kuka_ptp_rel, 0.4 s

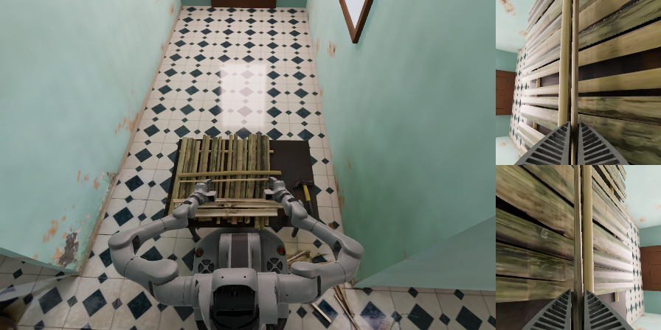R joints -38 -63 -62 -112 -13 -31 11, 668 -185 54, 80 25 -54, 56 0 83, 11. L joints 16 64 89 -115 0 38 0, 663 175 53, 80 -23 -55, -57 -1 -82, 6. Camera -122 -40 1408, 55 -1 -83, -2 -100 0

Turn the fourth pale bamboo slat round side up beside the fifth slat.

R: PTP_REL {A1 -0.40, A2 0.41, A3 -0.04, A4 0.45, A5 0.05, A6 -0.04, A7 -0.70}
R: GRIP(26.0)
L: PTP_REL {A1 0.17, A2 -0.27, A3 0.11, A4 0.63, A5 0.34, A6 -0.48, A7 -0.18}
L: GRIP(19.3)
